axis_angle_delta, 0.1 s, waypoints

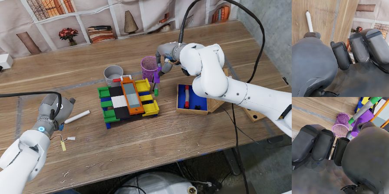R 565 -109 226, 1 17 -98, -95 30 4, 13, tips -31 -158 224, -28 -178 225, -10 -145 131, 11 -149 125, 27 -153 115. L 510 259 182, 48 25 -84, 83 -45 34, 33, tips -29 144 235, -29 185 235, -4 146 139, 19 148 135, 33 153 123. Camera 48 86 875, 53 -15 -83, -27 -96 0

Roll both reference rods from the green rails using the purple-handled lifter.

right position: 0.6 4.8 1.5; rotation: -0.78 -0.03 -0.63 1.4; gripper: 0.0; thumb: 0.0 0.0 0.0; index: 0.0 0.0 0.0; little: 0.0 0.0 0.0
left position: 0.0 -0.1 0.0; rotation: -0.27 -0.95 0.16 0.1; gripper: 3.5; thumb: 0.0 0.1 0.0; index: 0.1 -0.2 0.0; ring: 0.0 0.0 0.0
